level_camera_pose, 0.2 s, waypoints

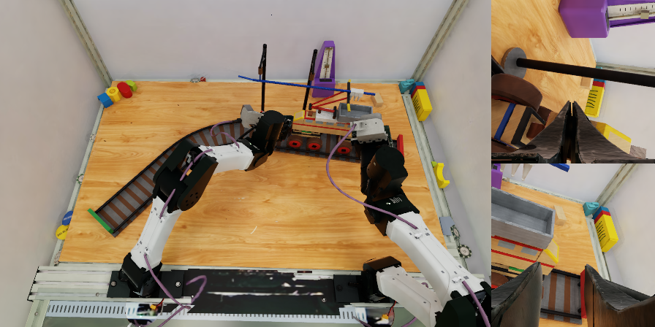R 316 700 511, 17 1 98, 89 -43 -15, 31. L 119 850 678, 28 32 91, 25 -94 25, 0. Camera 953, -2 86 51, 100 2 0
R579675378517501598589457485031 L530713419528532591525406525000

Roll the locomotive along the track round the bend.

R579675378517501598589457485030 L532715419523535591525408529000
